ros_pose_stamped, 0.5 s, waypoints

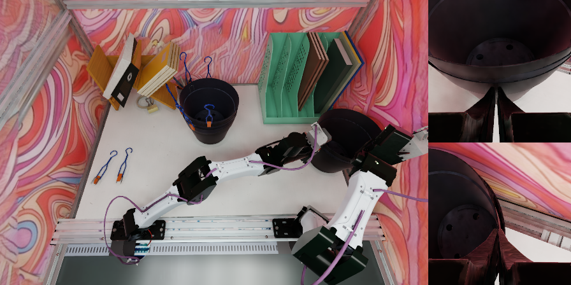R 192 -530 223, 38 -78 -50, -92 -34 -18, 1. L 259 -376 162, 35 -93 -13, -93 -35 0, 3. Camera -111 15 849, 50 0 -86, -1 -100 -1
right_pose: {position: {x: 0.1919, y: -0.5301, z: 0.2233}, orientation: {x: 0.682, y: -0.532, z: 0.451, w: 0.220}}
right_gripper: {position: 0.0010}
left_pose: {position: {x: 0.2587, y: -0.3761, z: 0.1622}, orientation: {x: 0.619, y: -0.428, z: 0.542, w: 0.373}}
left_gripper: {position: 0.0030}

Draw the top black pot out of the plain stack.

right_pose: {position: {x: 0.1911, y: -0.5195, z: 0.3046}, orientation: {x: 0.674, y: -0.533, z: 0.462, w: 0.220}}
right_gripper: {position: 0.0000}
left_pose: {position: {x: 0.2602, y: -0.3813, z: 0.1604}, orientation: {x: 0.621, y: -0.428, z: 0.542, w: 0.371}}
left_gripper: {position: 0.0024}
